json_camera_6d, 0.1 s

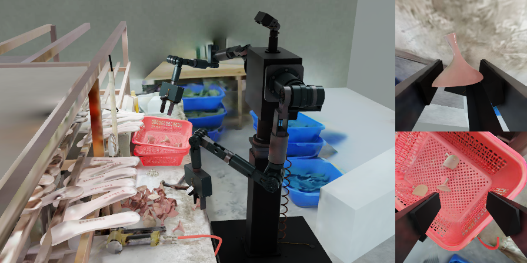R -175 -110 2257, -28 95 12, -62 -27 74, 63. L 9 298 1696, 7 92 38, -47 -31 83, 47. Camera 882, 0 -94 -34
{"right": {"position": [-0.175, -0.110, 2.257], "rotation": [-0.735, -0.131, -0.665, -0.618, -0.274, 0.737], "gripper": 0.063}, "left": {"position": [0.009, 0.298, 1.696], "rotation": [-0.878, 0.241, -0.414, -0.473, -0.305, 0.826], "gripper": 0.047}}

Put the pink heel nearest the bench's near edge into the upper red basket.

{"right": {"position": [-0.175, -0.110, 2.257], "rotation": [-0.735, -0.131, -0.665, -0.618, -0.274, 0.737], "gripper": 0.064}, "left": {"position": [0.009, 0.288, 1.691], "rotation": [-0.878, 0.242, -0.414, -0.473, -0.304, 0.827], "gripper": 0.043}}
